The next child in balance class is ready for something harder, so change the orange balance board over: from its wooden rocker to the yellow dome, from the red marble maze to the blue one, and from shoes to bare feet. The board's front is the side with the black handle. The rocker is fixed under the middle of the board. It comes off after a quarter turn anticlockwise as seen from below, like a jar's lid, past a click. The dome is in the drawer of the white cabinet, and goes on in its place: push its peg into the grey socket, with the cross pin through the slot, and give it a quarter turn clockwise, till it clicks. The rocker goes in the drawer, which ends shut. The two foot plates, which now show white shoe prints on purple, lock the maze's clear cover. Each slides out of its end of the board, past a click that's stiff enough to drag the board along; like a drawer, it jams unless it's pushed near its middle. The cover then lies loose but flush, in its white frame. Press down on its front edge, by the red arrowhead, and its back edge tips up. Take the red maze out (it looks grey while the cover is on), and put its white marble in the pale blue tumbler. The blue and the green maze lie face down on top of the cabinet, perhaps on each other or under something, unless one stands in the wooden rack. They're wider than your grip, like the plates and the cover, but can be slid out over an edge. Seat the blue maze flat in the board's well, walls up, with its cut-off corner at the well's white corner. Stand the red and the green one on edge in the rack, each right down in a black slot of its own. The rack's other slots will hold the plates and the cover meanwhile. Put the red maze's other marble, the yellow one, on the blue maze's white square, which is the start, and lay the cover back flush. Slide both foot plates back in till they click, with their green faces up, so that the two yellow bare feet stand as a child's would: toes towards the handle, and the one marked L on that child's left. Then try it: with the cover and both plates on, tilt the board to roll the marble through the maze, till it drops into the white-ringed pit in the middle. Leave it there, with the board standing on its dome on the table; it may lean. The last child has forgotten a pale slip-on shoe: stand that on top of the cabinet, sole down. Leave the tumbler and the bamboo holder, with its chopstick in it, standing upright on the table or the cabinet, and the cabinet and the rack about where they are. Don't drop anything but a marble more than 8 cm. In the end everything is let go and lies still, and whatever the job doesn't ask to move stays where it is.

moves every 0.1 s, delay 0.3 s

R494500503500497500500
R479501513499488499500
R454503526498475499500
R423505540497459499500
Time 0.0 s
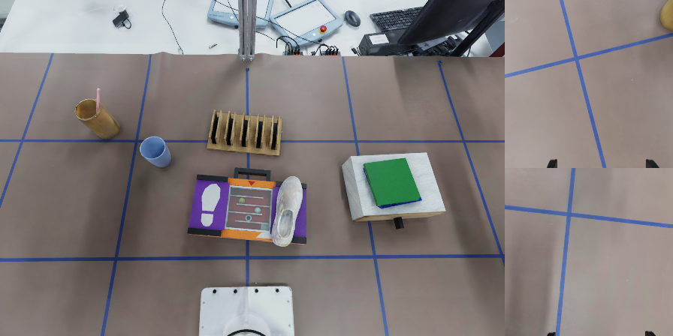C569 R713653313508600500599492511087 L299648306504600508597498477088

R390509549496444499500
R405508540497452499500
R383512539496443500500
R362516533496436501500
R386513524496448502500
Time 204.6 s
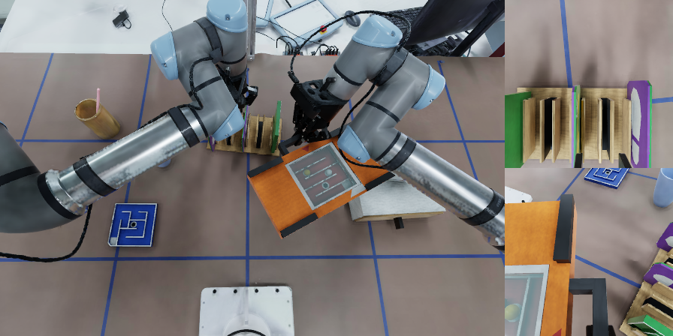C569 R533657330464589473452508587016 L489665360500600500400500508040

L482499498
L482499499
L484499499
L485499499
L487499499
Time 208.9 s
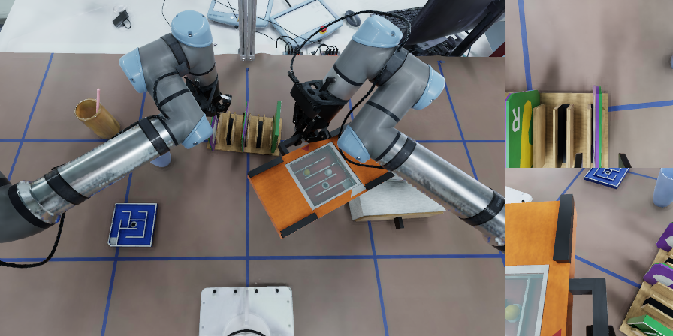C569 R533657330464589473452508587016 L471674360500600500400500508040

L500515498
L500510498499500500460
L500506498500500500460
L501505498500500500460
L501504498
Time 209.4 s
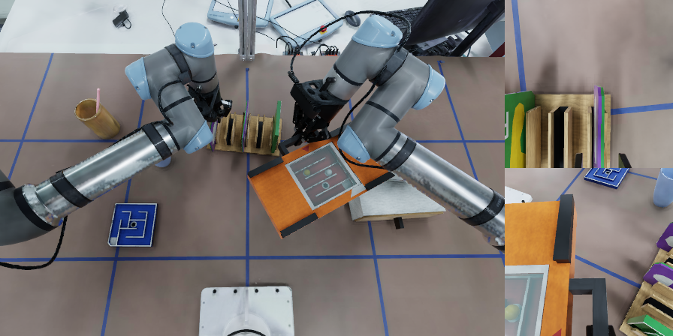C569 R533657330464589473452508587016 L471680360500600500400500508040

L501503499500500500470
L500502499500500500485
L500501500499500500493
L500501499499500501493
L500501499499500501493
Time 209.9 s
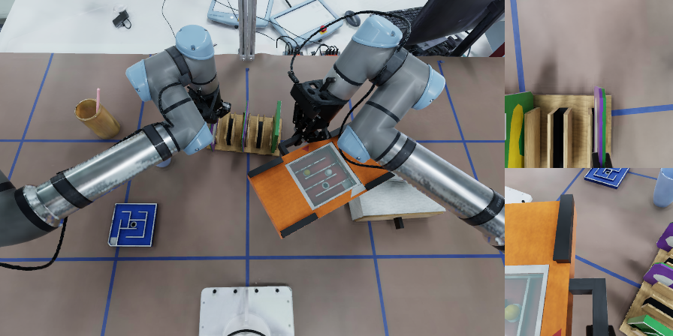C569 R533657330464589473452508587016 L471681360500600500400500508007

hold
hold
hold
hold
L499492500
L499483500
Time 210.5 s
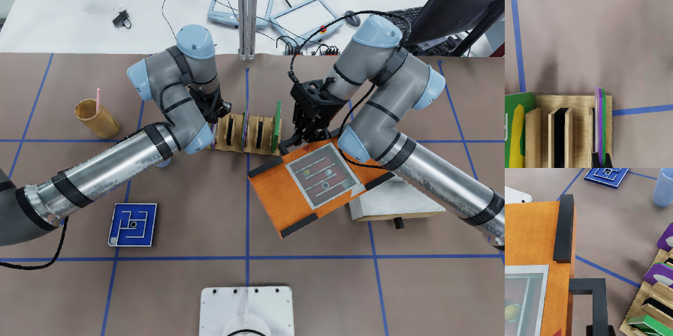C569 R533657330464589473452508587016 L471681360500600500400500508007

L499474500
L500466501
L499461502
L499460502
L500451502
L500441502
L501450502
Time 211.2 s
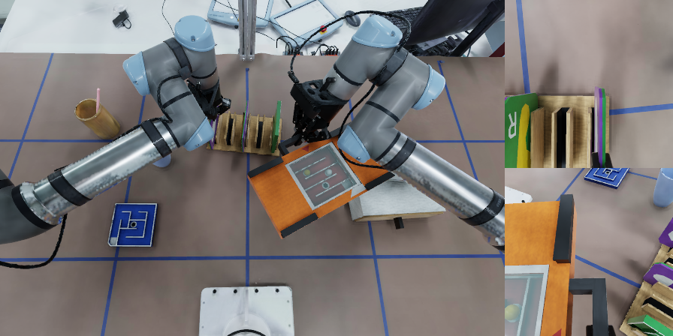C569 R533657330464589473452508587016 L471675359499600499400499508008

L501462502
L501476502
L501486502
L501492502
L501497501
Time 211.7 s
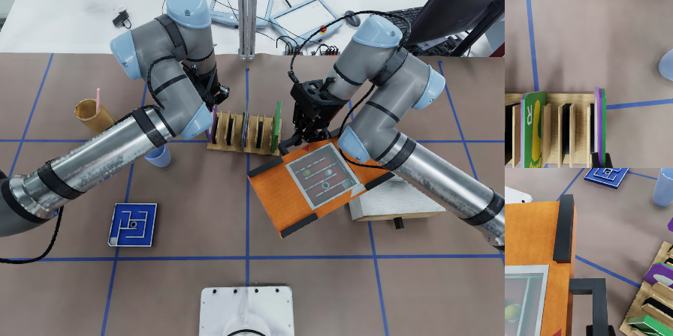C569 R533657330464589473452508587016 L471662359499600499400499508008

hold
L500503500
L500504500
L500504500
L499504500
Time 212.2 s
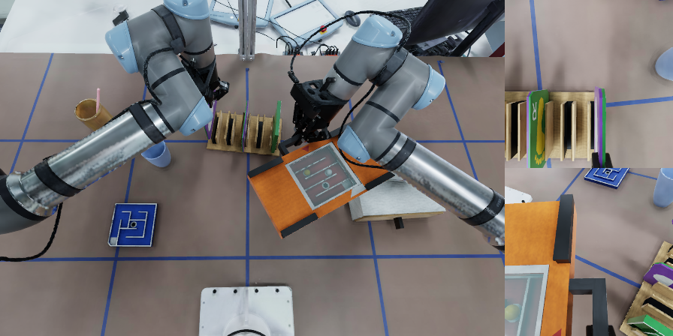C569 R533657330464589473452508587016 L471658360500600499400500508008

L499504499
L499503499
L500502498
L499501499
L500500499
hold
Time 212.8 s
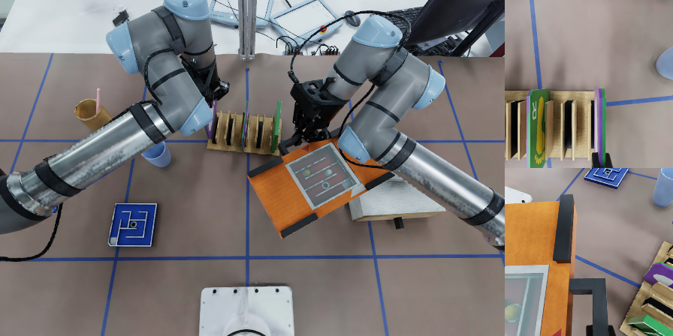C569 R533657330464589473452508587016 L471659360500600500400500508008

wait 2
L500500499501501499493
L500504497503501497493
L499509493506502495493
L499514487510503492493
L499516480514503488493
L499514471517504484493
L499508461520504480493
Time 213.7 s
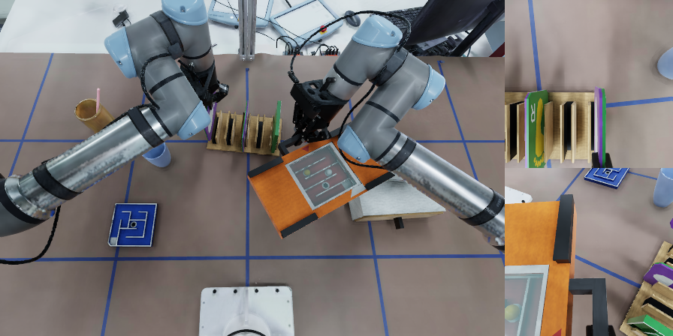C569 R533657330464589473452508587016 L471661359501600501400501509008

L499497450521503476493
L499483439521502471493
L498467429521502467493
L497449421519501464493
L494431414517500461493
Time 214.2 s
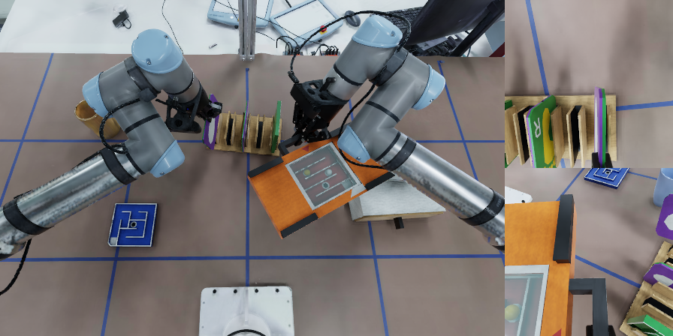C569 R533657330464589473452508587016 L470665350518597519402515514008

L491416410514499460493
L488404410511499459493
L490422431508499469493
L488419435506500470493
L487419440504500472493
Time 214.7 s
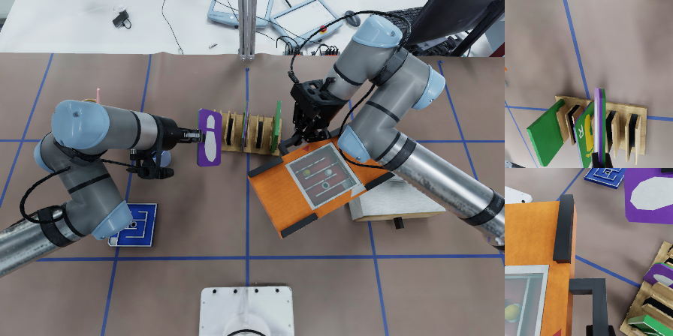C569 R533657330464589473452508587016 L469650326550578536414546521008

L485419443503500473493
L486426450502500476493
L488441461501500481493
L492460475500500488493
L495475485500500493493
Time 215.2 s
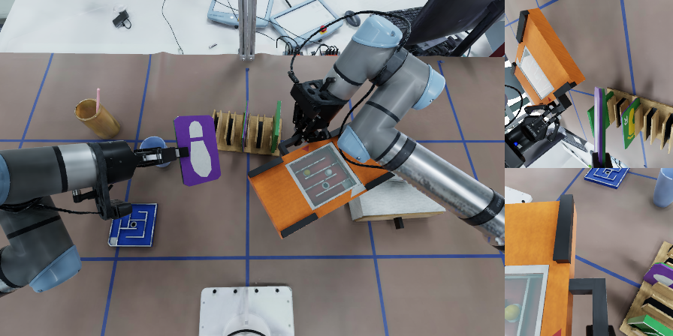C569 R533657330464589473452508587016 L466626306572556541432569524008

L498486493500500496493
L499493496
L500496498
L500497499
hold
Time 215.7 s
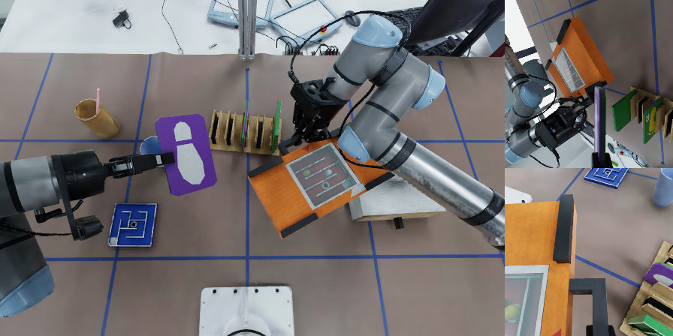C569 R533657330464589473452508587016 L463614298578547542441577525008

hold
hold
hold
L502503501
L509508500500500497493
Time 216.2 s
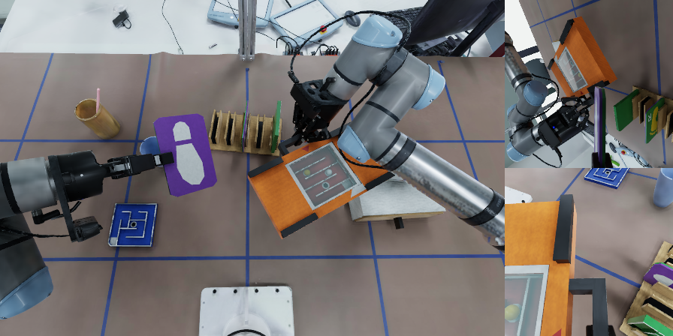C569 R533657330464589473452508587016 L463613298579546542442578525008

L518517498500500493493
L529528494499499488493
L538537489498499483493
L545545482497498479493
L548552474495497475493
L547556466493496473493
L543558459490496471493
